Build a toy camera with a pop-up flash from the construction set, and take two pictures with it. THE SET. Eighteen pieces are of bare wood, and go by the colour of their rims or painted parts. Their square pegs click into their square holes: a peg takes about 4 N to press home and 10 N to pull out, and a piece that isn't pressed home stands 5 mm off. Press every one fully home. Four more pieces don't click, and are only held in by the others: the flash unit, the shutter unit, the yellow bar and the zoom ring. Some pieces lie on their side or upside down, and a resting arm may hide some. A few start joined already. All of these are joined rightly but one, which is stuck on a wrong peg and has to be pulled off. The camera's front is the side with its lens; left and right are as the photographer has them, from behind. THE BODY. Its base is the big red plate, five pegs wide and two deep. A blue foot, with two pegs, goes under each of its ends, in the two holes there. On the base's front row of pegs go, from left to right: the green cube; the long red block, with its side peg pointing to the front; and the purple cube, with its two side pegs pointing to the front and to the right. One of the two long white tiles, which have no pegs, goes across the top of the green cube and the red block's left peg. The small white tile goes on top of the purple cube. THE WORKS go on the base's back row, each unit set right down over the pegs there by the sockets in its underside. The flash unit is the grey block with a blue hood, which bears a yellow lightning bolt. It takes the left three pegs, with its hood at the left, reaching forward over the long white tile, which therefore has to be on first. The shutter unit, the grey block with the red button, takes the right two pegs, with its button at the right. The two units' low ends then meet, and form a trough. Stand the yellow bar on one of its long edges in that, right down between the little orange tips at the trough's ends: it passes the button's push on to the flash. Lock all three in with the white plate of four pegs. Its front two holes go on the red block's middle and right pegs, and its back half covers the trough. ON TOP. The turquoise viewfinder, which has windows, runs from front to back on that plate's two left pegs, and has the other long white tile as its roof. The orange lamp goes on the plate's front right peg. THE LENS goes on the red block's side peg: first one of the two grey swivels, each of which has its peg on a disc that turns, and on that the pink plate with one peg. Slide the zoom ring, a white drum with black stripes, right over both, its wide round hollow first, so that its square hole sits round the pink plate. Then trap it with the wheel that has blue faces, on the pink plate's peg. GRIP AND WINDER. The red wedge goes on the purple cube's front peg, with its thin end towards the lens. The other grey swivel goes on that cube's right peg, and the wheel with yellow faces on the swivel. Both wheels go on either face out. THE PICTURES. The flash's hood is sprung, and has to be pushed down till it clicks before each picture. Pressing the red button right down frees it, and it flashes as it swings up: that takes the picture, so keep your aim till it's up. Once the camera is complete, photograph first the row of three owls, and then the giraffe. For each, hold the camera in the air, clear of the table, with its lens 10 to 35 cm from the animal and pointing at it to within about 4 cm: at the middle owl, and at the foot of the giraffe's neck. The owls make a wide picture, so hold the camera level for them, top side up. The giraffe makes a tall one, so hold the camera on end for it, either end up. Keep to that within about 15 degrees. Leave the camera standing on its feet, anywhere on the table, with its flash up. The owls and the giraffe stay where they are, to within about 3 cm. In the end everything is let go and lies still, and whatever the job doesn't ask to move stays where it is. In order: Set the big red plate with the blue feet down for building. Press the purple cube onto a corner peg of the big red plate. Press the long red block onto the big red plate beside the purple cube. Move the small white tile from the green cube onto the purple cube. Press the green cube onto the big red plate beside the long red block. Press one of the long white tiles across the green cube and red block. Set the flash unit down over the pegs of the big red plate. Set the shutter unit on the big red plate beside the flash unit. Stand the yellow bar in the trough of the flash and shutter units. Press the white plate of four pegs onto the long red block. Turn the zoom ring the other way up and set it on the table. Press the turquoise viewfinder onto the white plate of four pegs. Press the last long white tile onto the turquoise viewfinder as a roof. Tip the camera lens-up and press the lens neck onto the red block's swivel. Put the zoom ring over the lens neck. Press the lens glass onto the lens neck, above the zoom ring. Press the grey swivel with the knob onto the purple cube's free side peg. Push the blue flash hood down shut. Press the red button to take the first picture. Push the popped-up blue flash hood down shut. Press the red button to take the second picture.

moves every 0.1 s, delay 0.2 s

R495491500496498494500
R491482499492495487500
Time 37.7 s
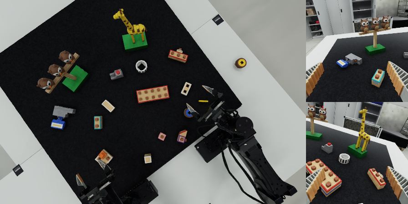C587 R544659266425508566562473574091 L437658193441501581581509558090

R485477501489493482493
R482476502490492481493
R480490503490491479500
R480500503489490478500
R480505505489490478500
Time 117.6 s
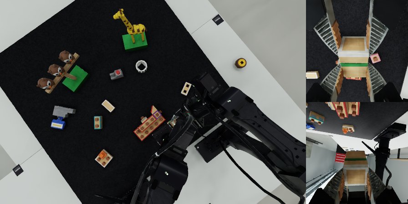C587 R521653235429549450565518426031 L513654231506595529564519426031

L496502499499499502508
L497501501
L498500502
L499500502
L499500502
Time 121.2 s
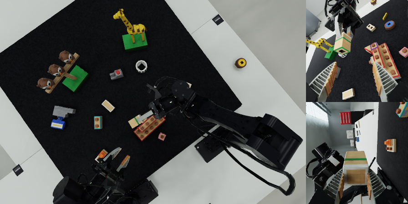C587 R488653240414508449506600506031 L471644211557537573548557433051

R504487475522495528490 L507492500504503496500
R505487475521495527490 L505494500503503497500
R505489477518496524490 L504497500502502498500
R505489480516498521490 L503499499
R505492486511499516490 L502500499
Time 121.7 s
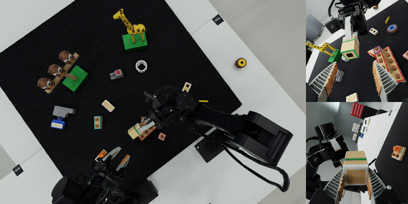C587 R488650232419496442477594526031 L472642212560533573548559435051

R503495489509500512490 L501502499
R501497491507501510490 L501502499
R500498490506501508490 L501502500
R500498490505502508490
R499499492504502507490
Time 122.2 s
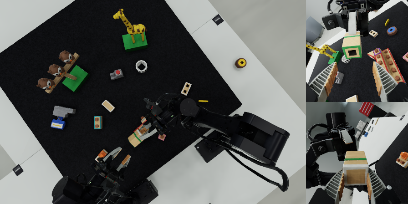C587 R488646227423491437461585535031 L472642212561531573547559435051

R499498492504503507490
R499499495503503506490
R499501498503503505490
R500502500502503504490
R500502500502503503490
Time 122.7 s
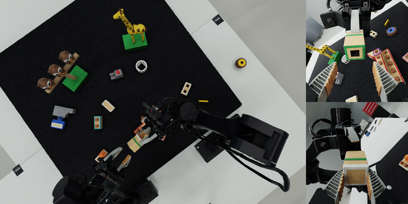C587 R488645224424489436456582537031 L473641212561531573547559435051

R500503500501503502490
R500503500501503502490
R500503500501503502490
R499502500
hold
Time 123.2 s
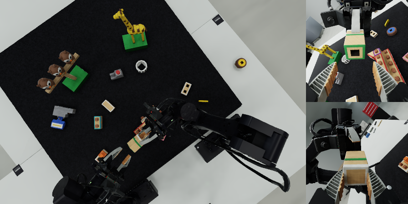C587 R488645224423488437456581539031 L473641212561531573547559435051

hold
hold
hold
hold
L502501501500501498500
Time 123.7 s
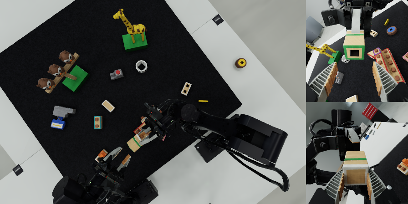C587 R488645224422487438455580540031 L472642212560532573547559435051

L502501501
L502500501
hold
hold
hold
hold
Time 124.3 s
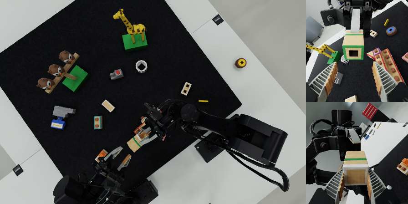C587 R488645224422488438455580540031 L473642212561532573548559435051

L506497504501500501500
L511495507
L510495506501499502500
L502496505500498503500
L495499505500497502500
L498502507499497502500
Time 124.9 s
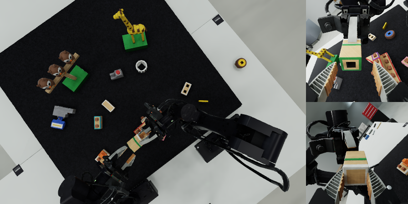C587 R488645224422488438455580540031 L477641213563531572546560434051

L501502509
L502503509
L500503509
L500501509501497502500
L501501509501498502500
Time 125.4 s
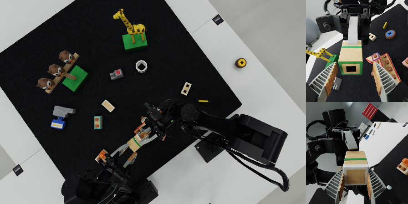C587 R488645224422488438455580540031 L478642215562532571546559433051

L501501509502498502500
L498500507502497502500
L497500506501497502500
L496498504501497502500
L496497503502498502500
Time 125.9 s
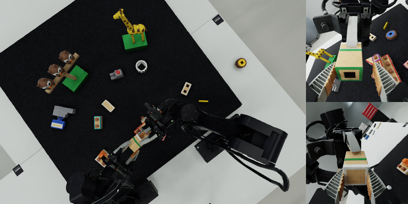C587 R488645224422488438455580540031 L480643217562532571547558433051

L496497503502498502500
L497498502502499502500
L497498502
L498499501
L498499501
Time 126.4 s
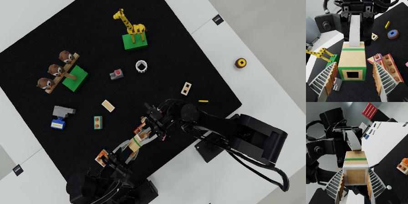C587 R488645224422488438455580540031 L480643218561532572547559434051

hold
hold
hold
L500499500500500501460
L500499500500500501460
L500499500500500500477
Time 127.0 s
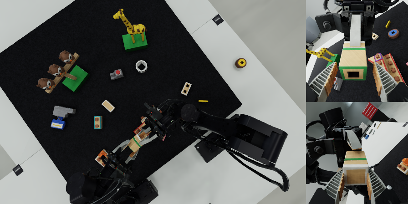C587 R488645224422488438455580540031 L479643218561532573547559435042

L500499500500500500480
L500499500500500500480
L500499500500500500480
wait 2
R501501509499503499490 L491501502500495503490
R502503517499506499490 L482503503499491505490
R504505525498509498490 L473504504498486507490
R505506529498510498490 L466505505497483508490
R505507529498510498490 L466506505497483508490
R505505525499509499490 L470505504498485508490
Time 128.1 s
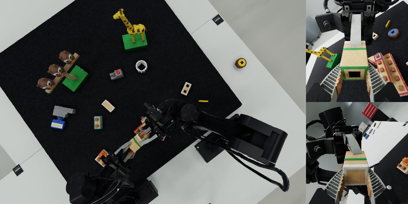C587 R488646224422488439456580540031 L479643218560533573547559435030

R501500508500503501490 L488504502499493504490
R501497497501499501490 L501500498500501500490
R502496493501497502490 L507498495501505497490
R502495491501496502490 L511496493501508496490
R502495492502496502490 L510496494501507496490
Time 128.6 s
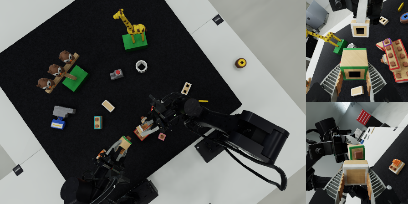C587 R489648231417489445461582542031 L471644219547538580551562440030

R503495493502496502490 L510496495501507495490
R503495492502496503490 L510497495501507495490
R503494491502496503490 L511497494501508494490
R503494490502495503490 L511496494501508494490
R503494491502495503490 L512495494501508494490
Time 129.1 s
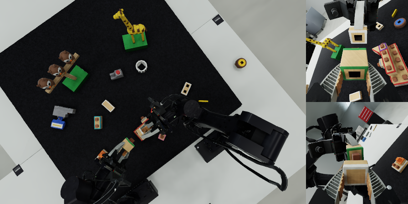C587 R490647228419489442459582540031 L474643218553536577548561438030

R502495494502496503490 L509496495501506495490
R501495496502498503490 L507497496501505496490
R501496498502499502490 L505498497500504496490
R500496499 L504499498500503497490
R500496500 L503499498500502497490
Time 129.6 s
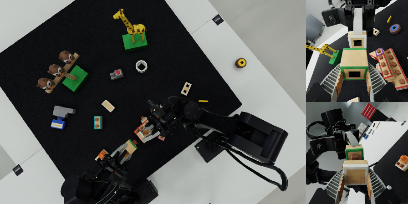C587 R490647226422488439457581539031 L476643216558534574546561436030

R500496500 L503499498500502497490
R500496500 L502499499500501497490
R500496500
R500496500
R500496500
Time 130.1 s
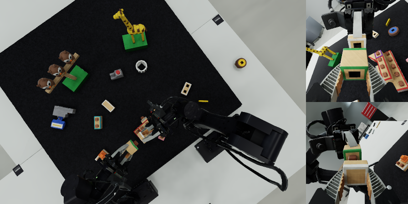C587 R490647226422488438457581539031 L477642216560533573546561435030

R500496500 L499502500
R500497500 L499502500
R500498500 L500502500
L500502500
L500502500
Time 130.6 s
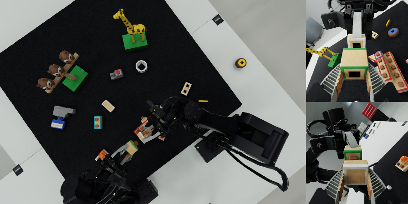C587 R490646226422488438456580540031 L477642216560532573546560435030

L500502500
hold
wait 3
R490500512502505499490 L492506496495498500490
R481500524505510499490 L485511492490496500490
R474501532507513498490 L480514490488495500490
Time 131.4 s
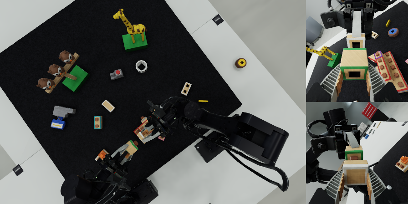C587 R490646226422488438456580540031 L477642216560532573547560435030

R469508535509516495490 L483514489486495501490
R467517537511518492490 L486516488484494501490
R473520530509516492490 L491514489486496502490
R475525529512515490490 L491516489483494501490
R475530528515515488490 L490519489481493501490
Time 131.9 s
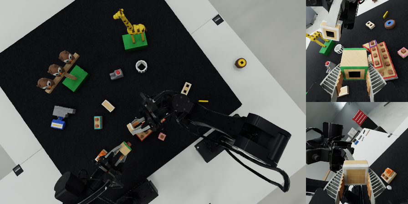C587 R480644235415495448462575554030 L470648213556542572554547430030

R475533528518514485490 L488521488478492501490
R478537526520513483490 L487523487476491501490
R484543520521510481490 L488523485475490501490
R489547515521507479490 L488523483475490502490
R495548513521505478490 L488522482475489502490
